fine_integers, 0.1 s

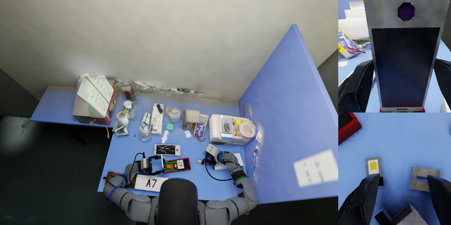R 297 -172 41, 29 52 -80, 88 -48 0, 53. L 214 78 103, 21 -97 11, -98 -22 -1, 64. Camera 6 42 1026, 50 2 -87, 8 -100 2
29716,-17201,4089,-23345,-13822,-7717,5270,21428,7833,10277,12728,-10352,14320,6391

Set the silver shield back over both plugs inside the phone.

30418,-18047,4588,-23567,-13423,-8063,5395,21432,7831,10279,12733,-10348,14316,5250
